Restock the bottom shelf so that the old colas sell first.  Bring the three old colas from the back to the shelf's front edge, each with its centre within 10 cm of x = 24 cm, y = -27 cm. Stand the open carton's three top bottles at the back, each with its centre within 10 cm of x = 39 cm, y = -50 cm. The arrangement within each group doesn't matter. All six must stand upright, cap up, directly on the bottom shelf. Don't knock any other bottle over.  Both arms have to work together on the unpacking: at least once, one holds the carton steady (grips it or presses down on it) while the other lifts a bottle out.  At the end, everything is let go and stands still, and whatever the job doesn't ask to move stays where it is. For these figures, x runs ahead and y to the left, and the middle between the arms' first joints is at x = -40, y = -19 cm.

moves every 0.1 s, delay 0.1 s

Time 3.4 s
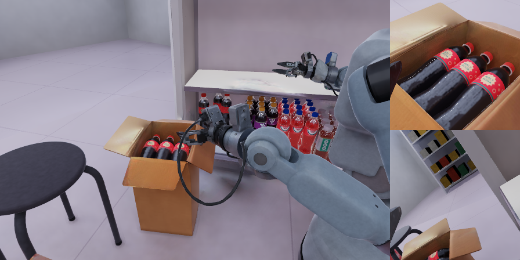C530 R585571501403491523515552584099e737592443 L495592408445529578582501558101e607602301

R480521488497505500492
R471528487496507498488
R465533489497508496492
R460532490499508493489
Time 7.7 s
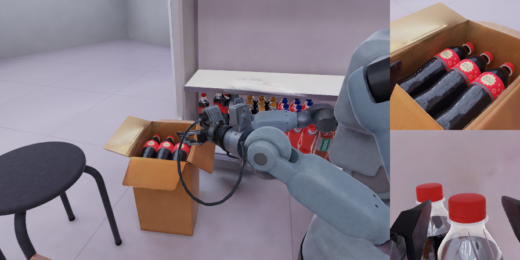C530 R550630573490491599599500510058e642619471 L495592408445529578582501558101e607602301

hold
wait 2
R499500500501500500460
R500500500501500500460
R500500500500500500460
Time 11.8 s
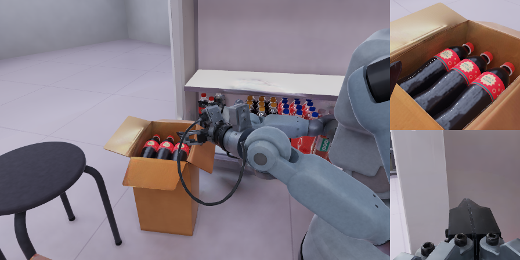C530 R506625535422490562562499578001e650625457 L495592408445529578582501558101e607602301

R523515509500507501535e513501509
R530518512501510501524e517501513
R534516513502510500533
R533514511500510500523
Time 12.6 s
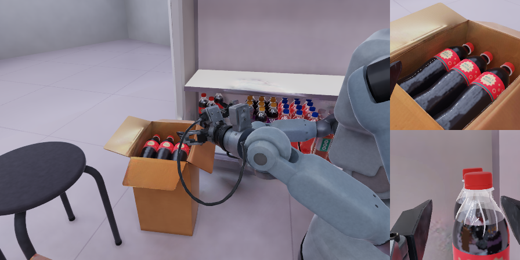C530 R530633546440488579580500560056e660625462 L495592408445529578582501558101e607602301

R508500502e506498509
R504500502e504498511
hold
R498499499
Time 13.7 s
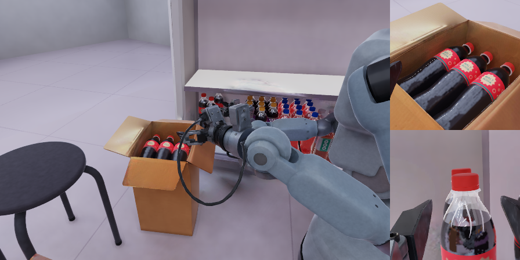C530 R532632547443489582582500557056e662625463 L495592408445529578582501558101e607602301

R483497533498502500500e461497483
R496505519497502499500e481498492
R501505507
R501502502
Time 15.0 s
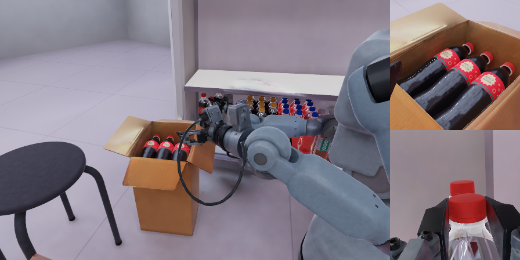C530 R525630558444491582582500557029e649624457 L495592408445529578582501558101e607602301

R500492500
R500484500
R501485500e505499511
R500487501e504499512
R498490500
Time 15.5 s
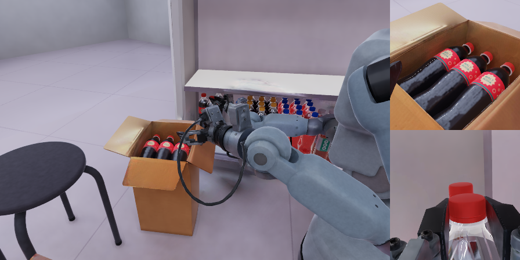C530 R525629558444493582583501556029e650624458 L495592408445529578582501558101e607602301

R497490499
R498491500
R498491500
R498491500
R498491500
R491492491502497502490e498500499
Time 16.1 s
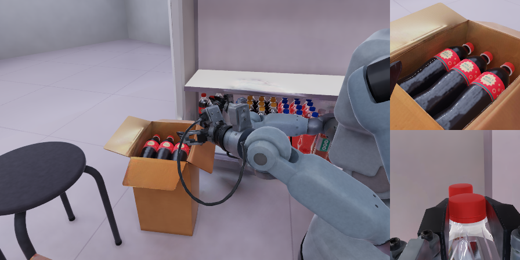C530 R525628558444492582583500556029e651624459 L495592408445529578582501558101e607602301

R473494467501489501490e500501495
R454500437500479500490e502502491
R448501418500474501490e503503487
R457500421500476501490e503503488
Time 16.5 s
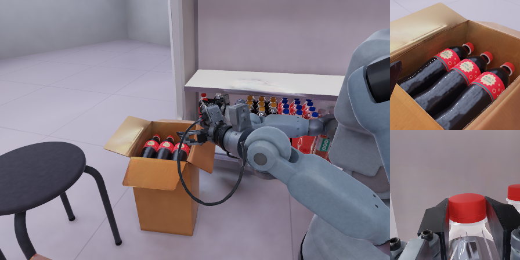C530 R512627542428491569570500572029e651625458 L495592408445529578582501558101e607602301

R474498445500484501490e502502492
R490497477500494501490e501501496
R499497495
R500497500
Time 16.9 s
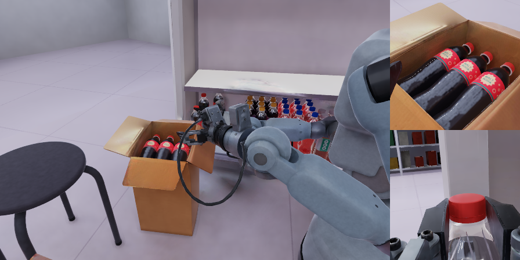C530 R503628524417491555555500584029e651625455 L495592408445529578582501558101e607602301

R500497499
R500497499
R500497499
R500497499
R500497499
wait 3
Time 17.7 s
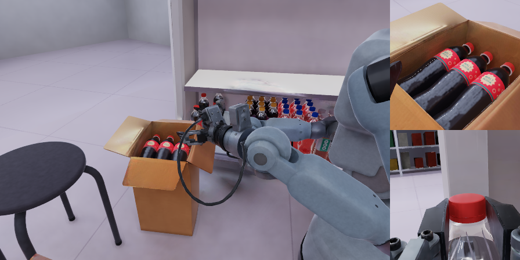C530 R503627524417490555555500583029e651625455 L495592408445529578582501558101e607602301

R500509500
R500519500
R500518501500500499529e501498512
R499509501500500499529e502498513
R499507499500499498525
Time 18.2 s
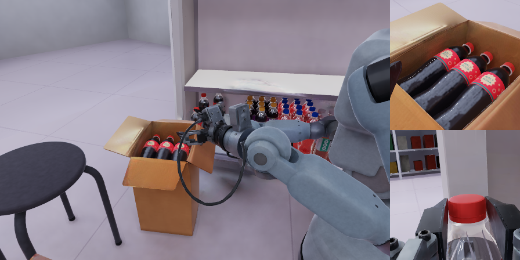C530 R503630524417489555555501583031e651625456 L495592408445529578582501558101e607602301

R501510500499499497509
R502510501
R502509501
R501510500
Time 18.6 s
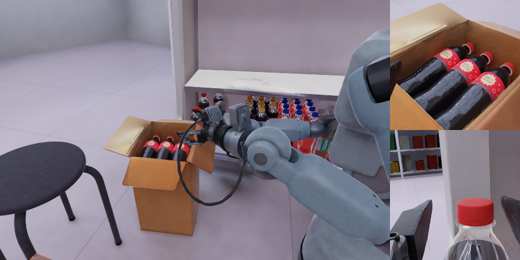C530 R502629524417489554555501584056e653625457 L495592408445529578582501558101e607602301

R501511500
R526511485
R550511470
R539513476
R514509490e517500505
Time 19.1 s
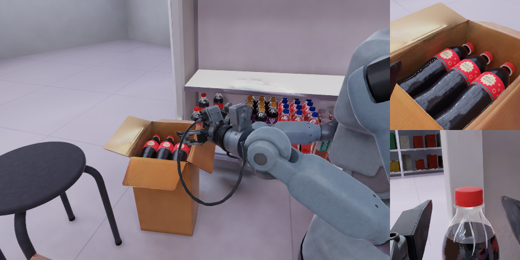C530 R513630517417489554555500584056e662627454 L495592408445529578582501558101e607602301

R502505500e503499511
R501507501
R500508500
R501508501
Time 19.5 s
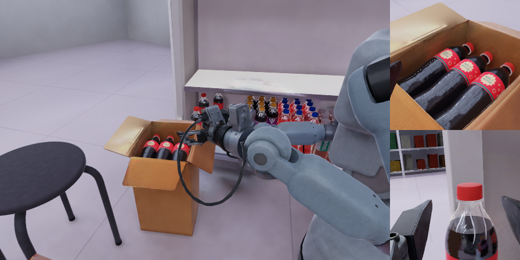C530 R514629515417489554554501584056e665627455 L495592408445529578582501558101e607602301

R501507501
R501507501
R501507500
R501507500
R501506500
R501506500
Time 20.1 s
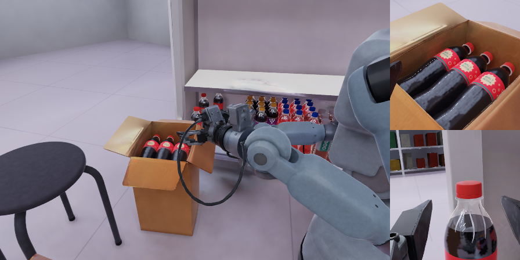C530 R514630516417490554554501584056e665627455 L495592408445529578582501558101e607602301

R501505500
R500504500
R500502500
hold
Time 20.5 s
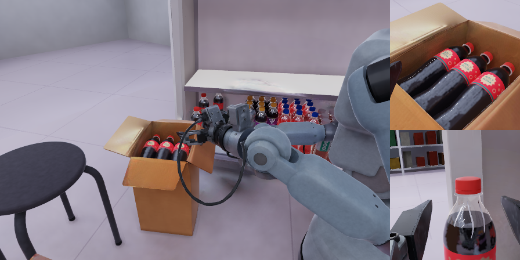C530 R515631516417490554555500584056e665627455 L495592408445529578582501558101e607602301

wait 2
R502500531501507500500e488499501
R512498596502522500500e464497504
R526498640500532501500e446493507
R528501614498527501500e453491507
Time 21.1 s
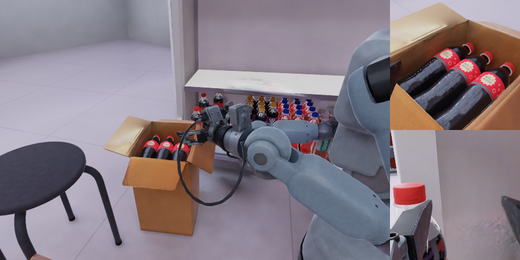C530 R518631538428490569569499572056e658626456 L495592408445529578582501558101e607602301

R515504552498513500500e477495503
R503504511499503500500
hold
hold
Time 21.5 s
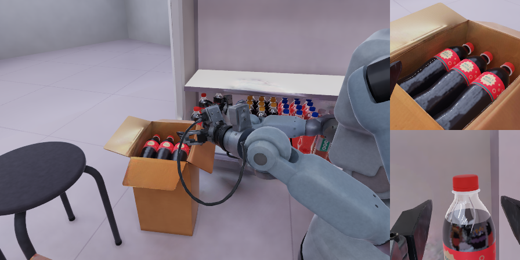C530 R524632559441491580580500559056e647624458 L495592408445529578582501558101e607602301

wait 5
R492500507500501500500e491496508
R478499524500504500500e471487525
R469494538500506500500e456476537
R475492534501505499500e462477532
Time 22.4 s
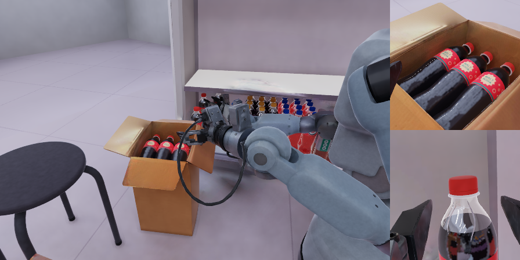C530 R519632566445491583583502556056e642621463 L495592408445529578582501558101e607602301

R488496517501503499500e482488516
R497502503
R499503499
hold
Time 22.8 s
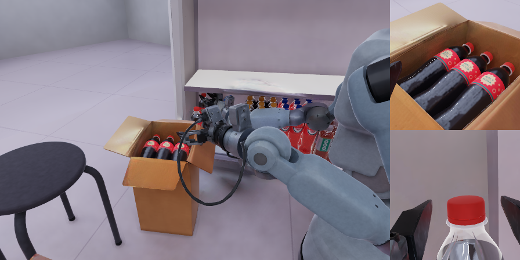C530 R515630573448490585585501552056e634616470 L495592408445529578582501558101e607602301

hold
hold
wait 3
R500500500500500500460
R500500500500500500460
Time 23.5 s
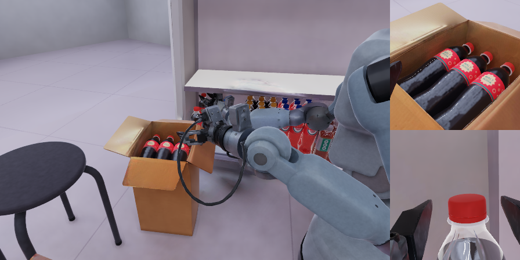C530 R515630572448490585585500552056e634616470 L495592408445529578582501558101e607602301

R500500500500500500460
R500500500500500500472
R500500500500500500472
R500500500500500500473
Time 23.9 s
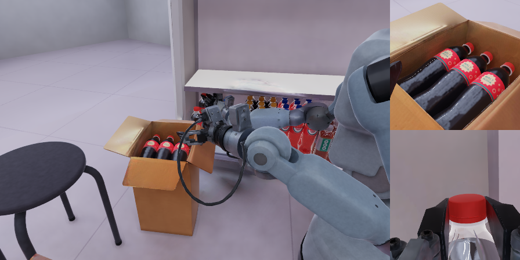C530 R515630572448490585585501552029e634616470 L495592408445529578582501558101e607602301

R500492500
R500484500
R500485500e508500509
R500486501e506499510
R498489500
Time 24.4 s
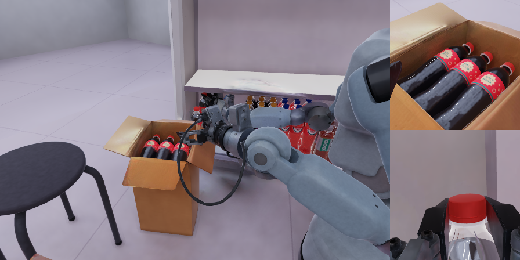C530 R516629572448492585586501552029e635616471 L495592408445529578582501558101e607602301

R497489499
R498491500
R498491501
R498491501
R498491501
R498491501
R498491501
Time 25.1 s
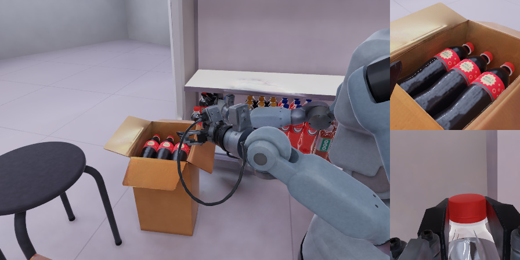C530 R515628572448492585585500552029e636617472 L495592408445529578582501558101e607602301

R497494481502498500490e506504495
R495499436502497500490e519514480
R496504398500495500490e528520466
R496504404498494501490e525517468
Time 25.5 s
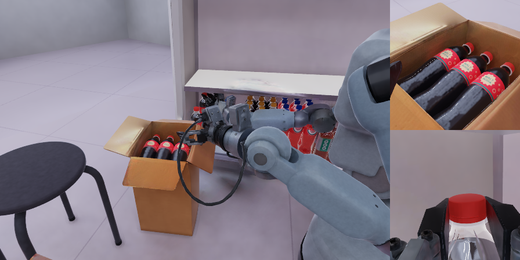C530 R515627558447490584585499553029e639619469 L495592408445529578582501558101e607602301

R498498450499497501490e513508484
R502497490
R502499502
hold
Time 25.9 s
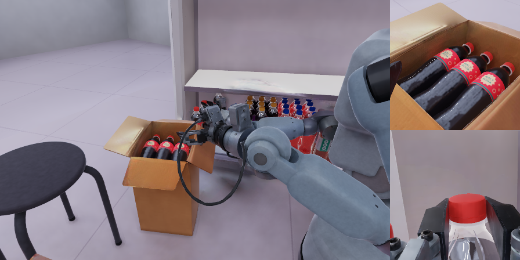C530 R514627540444491582583500556029e644622462 L495592408445529578582501558101e607602301

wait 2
R500509500
R500518500
R500516500500500500529e499498509
R500507499500499500529e501498510
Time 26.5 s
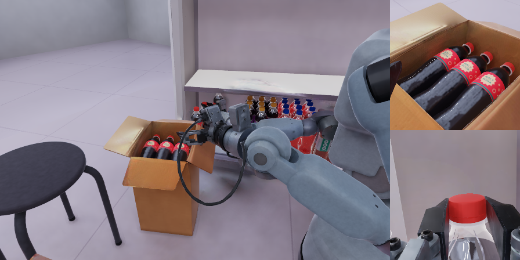C530 R514630540444490582583501556030e644622462 L495592408445529578582501558101e607602301

R500507498500499498525
R501508499499500498509
R501508499
R501508499
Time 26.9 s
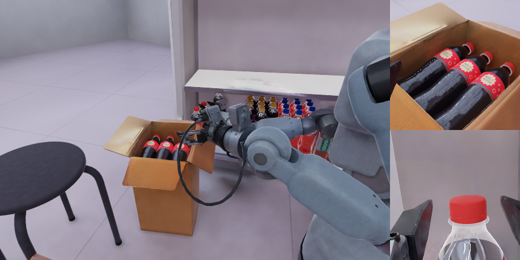C530 R513630540444489582582500557056e644622464 L495592408445529578582501558101e607602301

R501508499
R501508499
R518508475
R535509452
R525509461e531507495
R509506486e512501506
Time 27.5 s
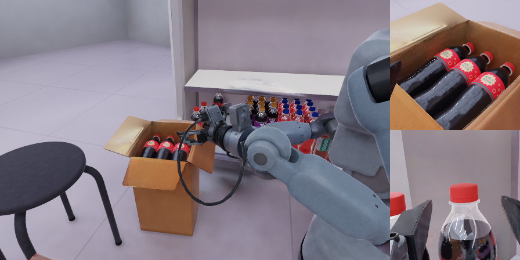C530 R521631530444490582583500556056e651624460 L495592408445529578582501558101e607602301

hold
R501503499
R501504499
R501504500
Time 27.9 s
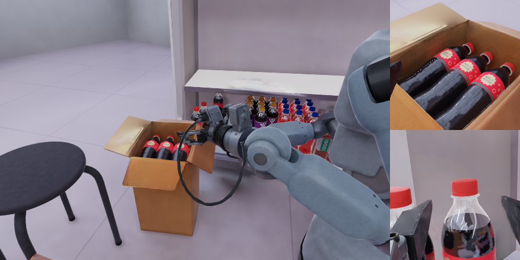C530 R521630528444489582582500557056e653624462 L495592408445529578582501558101e607602301

R502505500
R502505500
R501504500
R501504499
R501505499
R502505500
R502504500
R501504500
R501505500
R502505500
R502505500
R501505500
R501505500
R502505500
R502505500
R501505500
R501505500
R502505500
R502505500
R512504528500507499500e495499502
R538502585499522499500e483495508
R565501624497534499500e473491514
R562502603497530499500e476491513
R532506546498514499500e488496505
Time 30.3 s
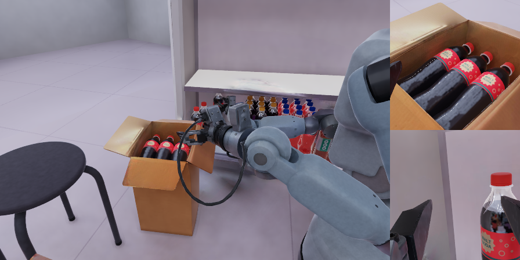C530 R538629560471491595596501529056e647622465 L495592408445529578582501558101e607602301

R507507509499503499500
R500506499
R501506500
R501505500
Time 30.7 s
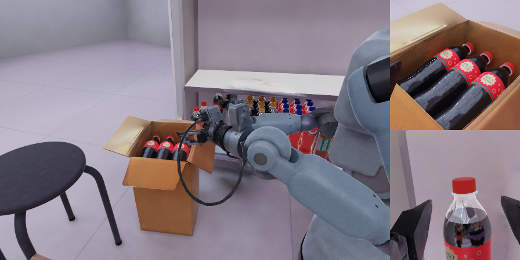C530 R543630567478492597598501522056e645621466 L495592408445529578582501558101e607602301

R501505500
R501504500
R501504500
R501504500
R501504500
R501504500
R501504500
R501504500
R501503500
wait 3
